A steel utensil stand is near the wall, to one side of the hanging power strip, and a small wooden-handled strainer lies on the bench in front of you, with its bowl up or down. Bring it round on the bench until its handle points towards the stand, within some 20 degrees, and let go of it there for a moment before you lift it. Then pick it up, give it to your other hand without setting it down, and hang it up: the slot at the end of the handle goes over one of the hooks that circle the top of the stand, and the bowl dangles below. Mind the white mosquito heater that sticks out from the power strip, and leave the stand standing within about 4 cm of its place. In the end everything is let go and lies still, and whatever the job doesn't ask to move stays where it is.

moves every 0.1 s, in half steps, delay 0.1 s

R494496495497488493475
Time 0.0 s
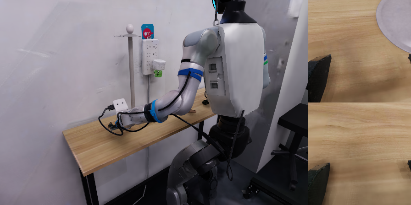C524 R584609501462552576584487552080e613556429 L466600422468553578591495541080e518553370

R487494491496474485475
R476490482491454471485
R468488477489442465500
R463486473486436461500
R462488470485436462500
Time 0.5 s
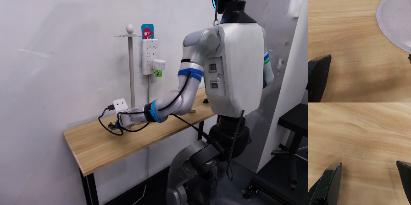C524 R581606498452563561564477574055e618553433 L466600422468553578591495541080e518553370

R465488470485436459500
R467486471486436461500
R468486472486436461500
R469488471486436461500
R471488472489436460500
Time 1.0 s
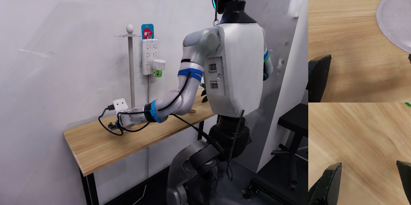C524 R573603493450582528513474596055e622547445 L466600422468553578591495541080e518553370

R474490471491436461500
R475492472494434464500
R475492472495432466500
R476494475498432469500
R476496478501430471500
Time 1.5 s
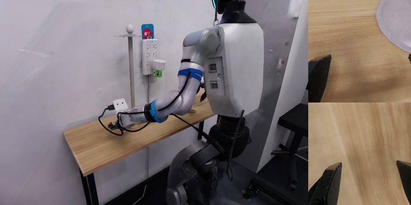C524 R566599487465594501458483589055e617542459 L466600422468553578591495541080e518553370

R476496478504430474500
R475496480505428476500
R474496481505426479500
R470498481504426484500
R470500481507424487500
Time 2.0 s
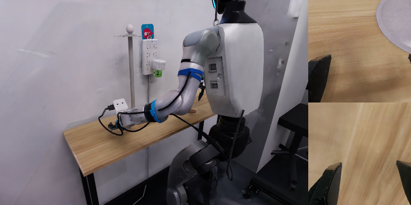C524 R559598482484598490415492553055e607539467 L466600422468553578591495541080e518553370

R467500481509422491500
R466500483511420495500
R464500484511420495500
R463500483511420498500
R463500483510420500500
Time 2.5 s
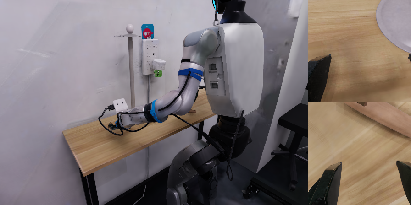C524 R551599477496599490400496495055e596538471 L466600422468553578591495541080e518553370

R462502485509420501500
R462502485509418501500
R462502485509418501500
R463500486510420503500
R465500487509426501500
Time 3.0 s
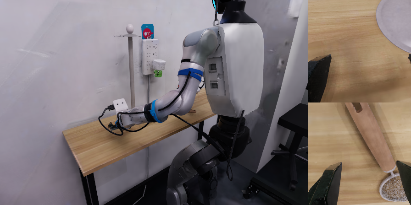C524 R542600471499600495422496437055e583535472 L466600422468553578591495541080e518553370

R469500492510432500500
R474498496507446500500
R480498500507460500500
R488496506506478502500
R490494507504492501500
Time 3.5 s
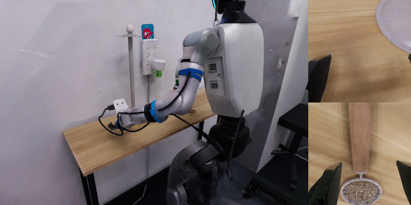C524 R536601467500600498457499410055e573533470 L466600422468553578591495541080e518553370

R490490510
R489490509
R487490508
R486490509
R487490508
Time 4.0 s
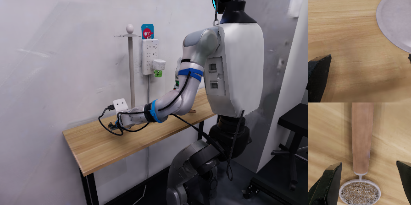C524 R536601468502600499459500409055e573532470 L466600422468553578591495541080e518553370

R487488508
R487488508
R489490509
R487490508
R487490508
R487488508
R487488508
R487490508
R487490508
R487490508
R487488508
R487488508
R490492507
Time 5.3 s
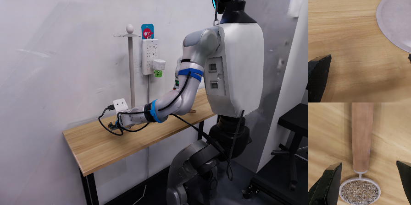C524 R536601468501600500459500409055e572532470 L466600422468553578591495541080e518553370

R491492506
R491492506
R491492506
R491492506
R491492506
R493500507
R494506508
R497518510
R499528512502504504500
R499530512
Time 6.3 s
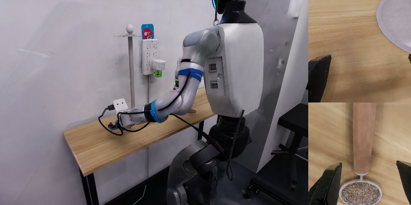C524 R536603468501600499459500409055e572533469 L466600422468553578591495541080e518553370

R499528512
R496522509
R497518508
R497512508
R497510508
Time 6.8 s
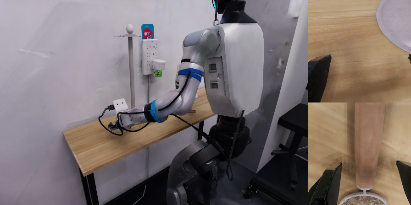C524 R537608469500600500458500409055e571535467 L466600422468553578591495541080e518553370

R495506506502502501460
R495502506502502501460
R498498506502502501460
R496498505500502500478
R496498505500502500479
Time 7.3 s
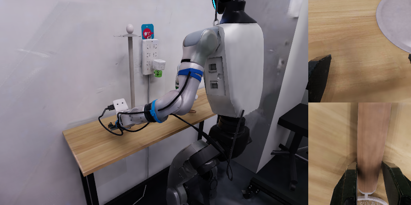C524 R537609469500600500458500409022e570535467 L466600422468553578591495541080e518553370

R496498505502502501479
R496498505502502501479
R496498505
R495498504
R495498504
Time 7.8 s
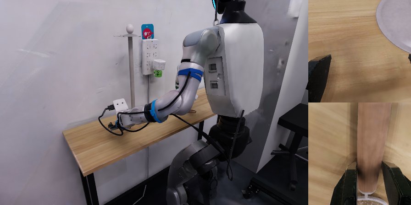C524 R537609469500600499458499409022e570535467 L466600422468553578591495541080e518553370

R495498504
R495498504
R496498505
R495498504
R495498504
R496498505
R495498504
R496498505502514501490
R499498504502528501490
R500498503502548501490
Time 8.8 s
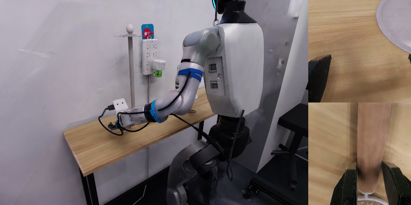C524 R536609469500600500455500411022e571536467 L466600422468553578591495541080e518553370

R504498505502562501490
R505498506500570500490
R505496506500574500490
R505496506500574500490
R505496506500574500490
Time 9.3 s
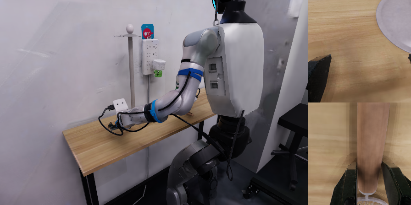C524 R538610469499600501421500439022e577541466 L466600422468553578591495541080e518553370

R505498506500572500490
R506498505500574500490
R506498505500574500490
R508498503498574499490
R508498503497574500490
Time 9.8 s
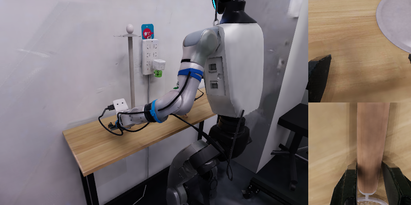C524 R539610470500600502401500486022e583546463 L466600422468553578591495541080e518553370

R508498503497574500490
R508498503500572500490
R508498503500572500490
R508498503500572500490
R509498504500572500490
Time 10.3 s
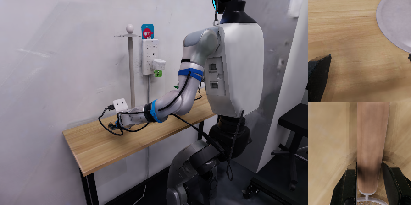C524 R541610469500600501407500537022e585551458 L466600422468553578591495541080e518553370

R509498504501572498490
R509498504501572498490
R510498507501572498490
R510498507501572498490
R508498506501568498490
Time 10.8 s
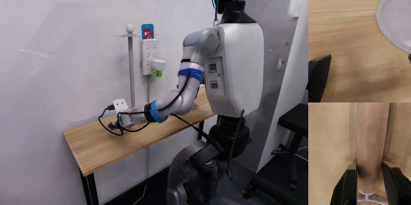C524 R543610469501600500438501578022e583554452 L466600422468553578591495541080e518553370

R506498505502562501490
R506498505503550500490e487498498
R504498505503538500490e489496502
R500498500500522500490
R497500498500508500490
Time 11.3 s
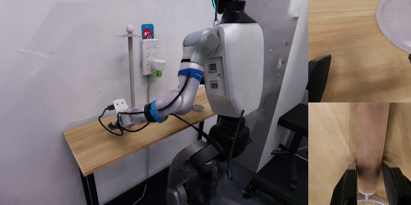C524 R545610469502600500472500596022e580554450 L466600422468553578591495541080e518553370

R496498499
R496498499
R496498499
R496498499
R496498499
R496498499
R496498499
hold
R498498499500500500534
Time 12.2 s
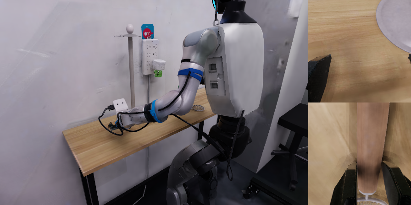C524 R545610469502600500474500597022e580554450 L466600422468553578591495541080e518553370

R498500499500500500534
R500500500499500502528
R498500499499500502508
hold
hold
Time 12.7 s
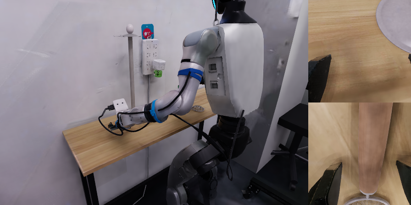C524 R545609469502600500474500597054e580554450 L466600422468553578591495541080e518553370

hold
R503492502497500510500
R504482501495500521500
R502474501492500529500
R496470499492500531500
R496468499491500533500
